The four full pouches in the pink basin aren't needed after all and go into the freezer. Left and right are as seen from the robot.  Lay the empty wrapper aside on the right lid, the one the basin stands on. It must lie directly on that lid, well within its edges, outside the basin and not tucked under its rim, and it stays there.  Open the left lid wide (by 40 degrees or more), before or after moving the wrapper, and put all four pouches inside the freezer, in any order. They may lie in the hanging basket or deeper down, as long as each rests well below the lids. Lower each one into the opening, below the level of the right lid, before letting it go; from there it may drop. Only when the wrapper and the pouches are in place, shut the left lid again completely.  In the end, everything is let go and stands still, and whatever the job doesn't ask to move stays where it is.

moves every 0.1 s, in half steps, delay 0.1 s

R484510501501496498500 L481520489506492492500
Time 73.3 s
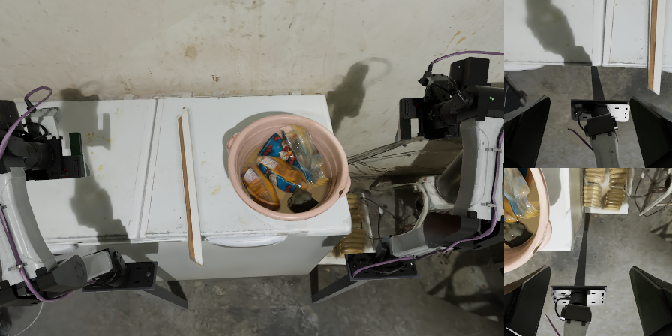C561 R612667369498588548600500506087 L391667336496586551600499509087

R466522501499492497500 L464540478512486484500
R461524503501490498500 L461544475518486482500
R458516504506492496500 L467536482526492484500
R462508506512494494500 L468532489533496483500
R465504503512494494500 L469530494532498484500
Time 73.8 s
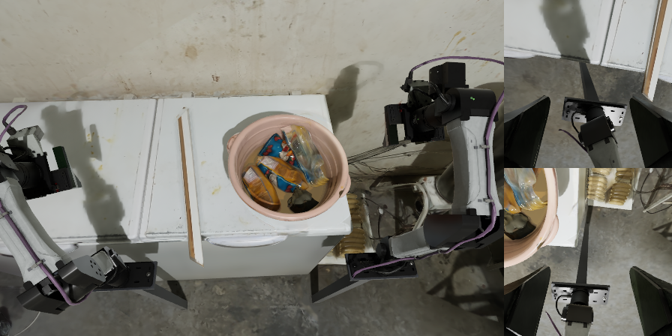C561 R605674369494590543599500513087 L382677329496585553596487527087

R466506506512494494500 L468534493532500484500
R465510508512496494500 L467534495534500485500
R466510506512496494500 L469530494531498486500
R463510507511496496500 L468532493533498487500
R463510509512496497500 L463538493534496485500
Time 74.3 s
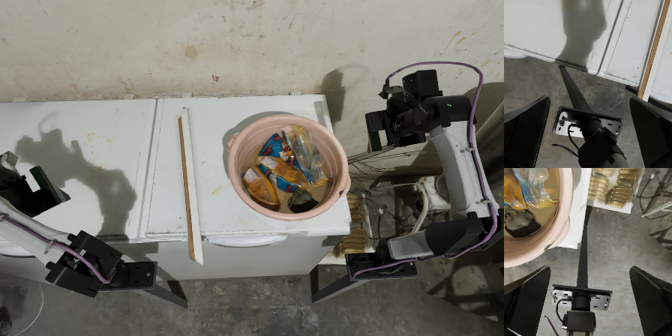C561 R596679369493591542598497522087 L373687323499578563588472537087

R467508509512496497500 L464538492530496483500
R464510509511494496500 L461538493530496483500
R462508510513494495500 L459536493532494484500
R464508509512496497500 L464534492531492486500
R463512509511496496500 L462536491532490484500
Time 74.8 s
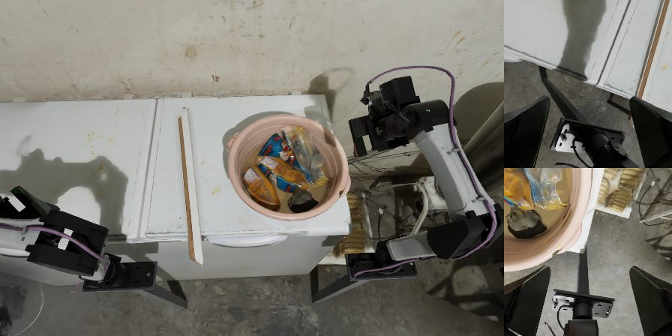C561 R587684369492590542595495530087 L363698318500569572579456542087

R463512511511496496500 L459538489533488483500
R463510511511496496500 L460534492530488483500
R463516511508494497500 L459536489530486483500
R463520513506494496500 L457536488530484483500
R464522514506496496500 L460532490530482483500
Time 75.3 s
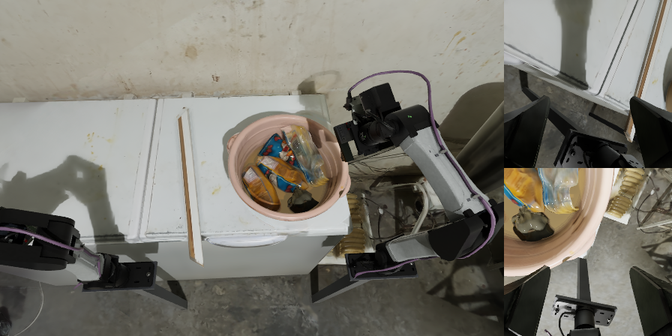C561 R579688369490590543593493536087 L354709312500560580568442544087

R462528515504496495500 L460536487531482482500
R464534516503496495500 L455536487531480482500
R468532516503496495500 L457532488529480481500
R469534514501496494500 L451530486528480483500
R469534514501496494500 L442528481530478483500
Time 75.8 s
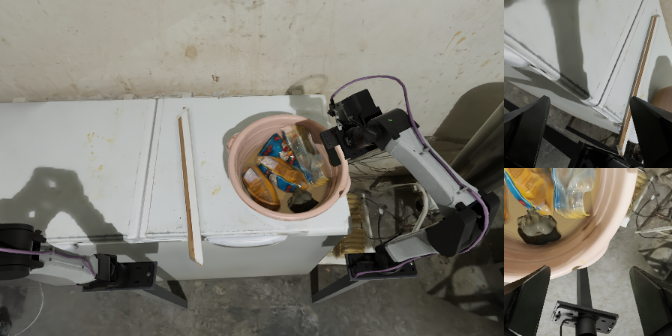C561 R571694369489590541590491543087 L346721307497550586553427544087

R472532513501496494500 L442522483528478487500
R474538512499496493500 L441524480527476484500
R477540511499496493500 L438524481528476483500
R480538510499498493500 L440522482528476483500
R480542508497496492500 L444530482528474478500
